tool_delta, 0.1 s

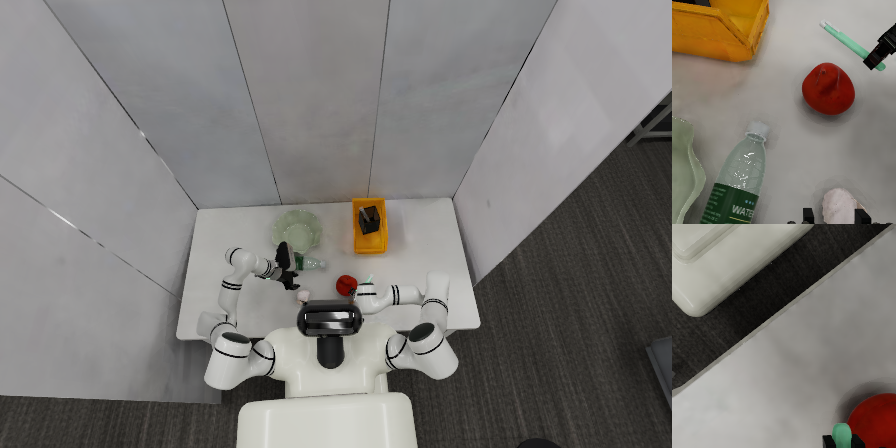R 69 1329 383, -3 96 27, -82 -18 54, 14. L -170 1267 429, 41 91 9, 21 0 -98, 37. Camera 1400, -1 88 47, 100 1 0

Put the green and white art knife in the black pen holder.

R475511484492496518486 L500500500500500500499
